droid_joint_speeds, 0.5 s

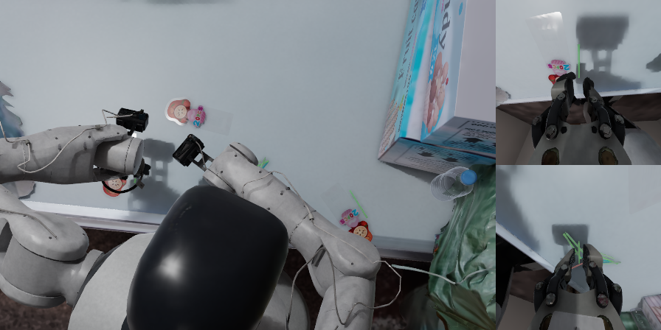R joints -38 -89 -1 -66 -45 -1 67, 298 92 35, 4 13 -99, 97 -25 0, 14. L joints 59 -29 -16 -108 -4 51 -34, 222 290 55, 0 1 -100, 21 -98 -1, 13. Camera 111 -56 1737, 14 6 -99, 41 -91 0

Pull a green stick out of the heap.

[-0.02, -0.02, -0.02, 0.08, -0.01, -0.02, -0.06, 0.88, 0.00, 0.00, 0.00, 0.00, 0.00, 0.00, 0.00, 0.88]
